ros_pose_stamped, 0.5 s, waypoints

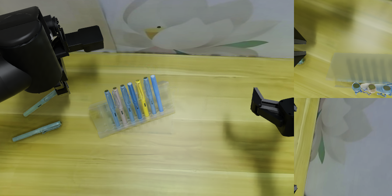R 356 -229 221, 81 11 -58, 15 -99 2, 107. L 379 257 94, -25 -4 -97, -91 -34 25, 12. Camera 157 44 839, 26 0 -97, 1 -100 0
right_pose: {position: {x: 0.3557, y: -0.2291, z: 0.2206}, orientation: {x: -0.887, y: -0.070, z: -0.456, w: 0.025}}
right_gripper: {position: 0.1066}
left_pose: {position: {x: 0.3793, y: 0.2569, z: 0.0943}, orientation: {x: 0.813, y: -0.568, z: -0.092, w: 0.088}}
left_gripper: {position: 0.0124}

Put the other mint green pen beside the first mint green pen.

left_pose: {position: {x: 0.3688, y: 0.2577, z: 0.0238}, orientation: {x: 0.809, y: -0.572, z: -0.114, w: 0.070}}
left_gripper: {position: 0.0000}
